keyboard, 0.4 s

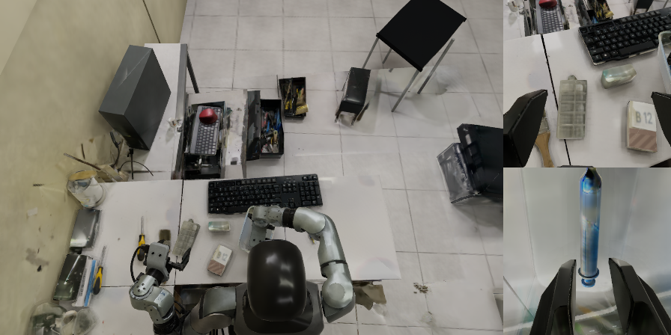R 14 1072 237, 0 100 0, -97 0 24, 24. L -242 886 136, 26 57 77, 95 -4 -30, 82. Camera 1096, -2 91 40, 100 2 0

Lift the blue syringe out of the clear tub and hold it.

R> f4 x24
